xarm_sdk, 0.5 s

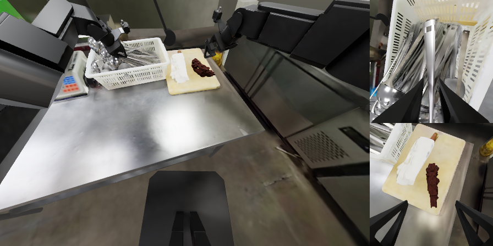R 766 -111 177, 47 32 -82, 58 -81 1, 99. L 792 347 154, 53 -11 -84, -76 -51 -41, 30. Base. Camera 215 24 437, 50 0 -86, 1 -100 1
right.set_servo_cartesian([766.2, -110.9, 177.0, 179.0, -34.4, 36.1])
right.set_gripper_position(841)
left.set_servo_cartesian([792.4, 347.5, 154.1, -154.2, -20.8, -65.8])
left.set_gripper_position(256)
base.move(0.0, 0.0, 0.0)

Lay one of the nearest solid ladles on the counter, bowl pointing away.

right.set_servo_cartesian([766.1, -110.9, 177.0, 179.0, -34.4, 36.1])
right.set_gripper_position(850)
left.set_servo_cartesian([794.3, 343.2, 149.8, -154.6, -20.9, -65.7])
left.set_gripper_position(0)
base.move(-0.2, 0.0, 0.0)
